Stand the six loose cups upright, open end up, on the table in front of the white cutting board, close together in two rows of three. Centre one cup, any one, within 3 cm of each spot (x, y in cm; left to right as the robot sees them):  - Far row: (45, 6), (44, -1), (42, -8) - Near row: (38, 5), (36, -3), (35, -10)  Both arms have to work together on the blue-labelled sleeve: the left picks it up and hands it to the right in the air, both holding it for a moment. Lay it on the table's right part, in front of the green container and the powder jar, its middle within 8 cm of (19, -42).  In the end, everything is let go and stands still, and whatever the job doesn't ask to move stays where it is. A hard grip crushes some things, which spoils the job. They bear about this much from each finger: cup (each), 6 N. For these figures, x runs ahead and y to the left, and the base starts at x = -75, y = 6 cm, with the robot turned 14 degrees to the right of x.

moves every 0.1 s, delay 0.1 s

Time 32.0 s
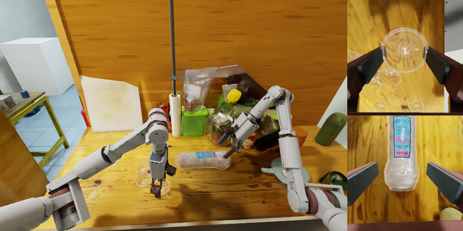C533 R555631384454589499496499600077e599615319 L491638343499600500479500402062e422606322 E500534

hold
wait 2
L488502517500494500500e490498503
L451506558499479502500e466491510
L401505600499462504500e439481515
L360497616500452502500e423472514
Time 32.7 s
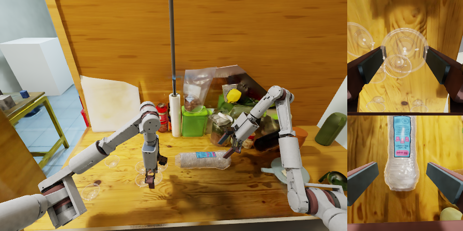C533 R555631384454589499496499600077e599615319 L477640359498600498500498400062e414604323 E500534

L408494569501471501500e451481507
L405488554501473500500e455479503
L378483560502465498500e444474500
L396482543502471498500e454478498
L459492514501489499500e483491499
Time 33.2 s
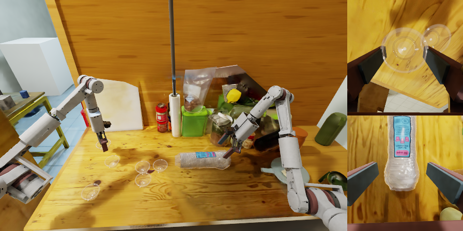C533 R555631384454589499496499600077e599615319 L416634396499600499560500420062e385592326 E500534

L493497502
L500500500
hold
hold
L500517500e500509497
L500550500e501527489
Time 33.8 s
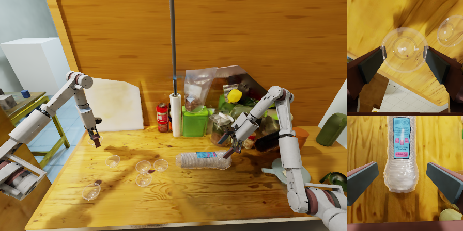C533 R555631384454589499496499600077e599615319 L410632398500600500565500424062e381590326 E500534

L500558498e502530487
L500532496e501516493
L499508498
hold
hold
